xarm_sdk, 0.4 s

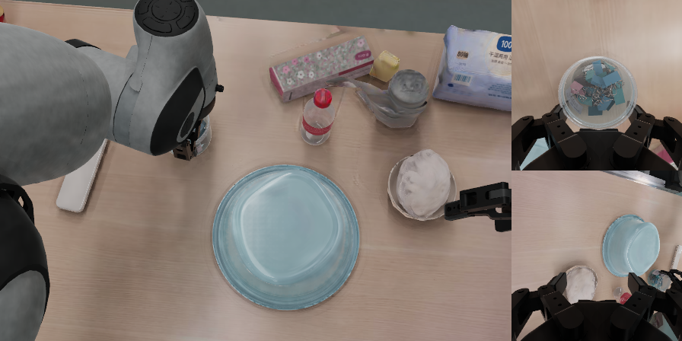R 320 -291 194, 1 47 -89, 1 89 47, 85. L 484 100 48, 0 0 -100, 98 -19 0, 79. Camera 142 -16 883, 31 2 -95, 6 -100 0
right.set_servo_cartesian([320.4, -290.8, 193.9, 152.3, 0.0, 179.4])
right.set_gripper_position(849)
left.set_servo_cartesian([483.8, 99.7, 48.5, 179.8, 0.0, 79.3])
left.set_gripper_position(790)

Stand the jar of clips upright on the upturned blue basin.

right.set_servo_cartesian([320.5, -290.8, 193.8, 152.3, 0.0, 179.4])
right.set_gripper_position(846)
left.set_servo_cartesian([482.5, 99.7, 113.1, 179.8, 0.0, 79.3])
left.set_gripper_position(390)
